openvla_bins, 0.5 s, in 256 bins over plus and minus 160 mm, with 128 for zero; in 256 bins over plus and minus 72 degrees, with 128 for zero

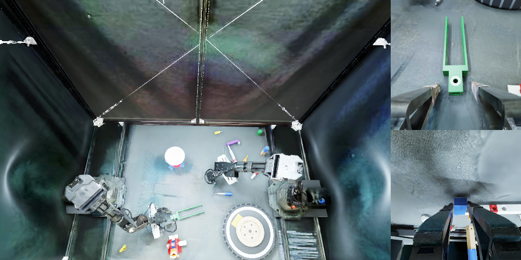R 213 218 1253, 45 23 86, -34 -85 40, 18. L -119 434 1142, 75 9 65, 26 87 -42, 45. Camera 1238, 2 -44 -90

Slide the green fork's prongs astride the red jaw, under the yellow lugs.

128 128 128 128 128 128 0 128 128 129 128 128 128 0
